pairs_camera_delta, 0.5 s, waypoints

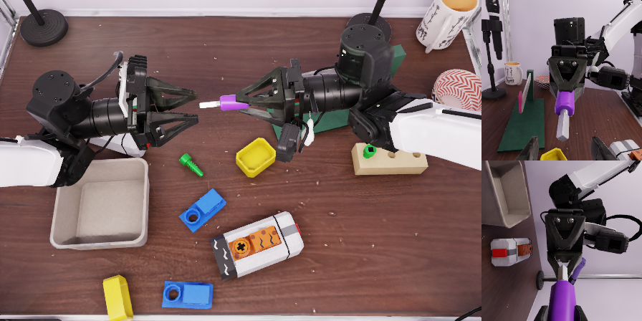R 5 -91 597, -99 10 7, -11 -48 -87, 21. L -79 -84 600, 99 -12 -1, 10 85 -51, 43. Camera 723, 0 -43 -90

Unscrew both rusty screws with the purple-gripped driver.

R: position x=-7 y=+3 z=-8 rotation rx=+1.6 ry=-2.0 rz=-0.9 grip=-21 | L: position x=+1 y=+1 z=-6 rotation rx=+3.4 ry=+1.2 rz=+0.8 grip=-1
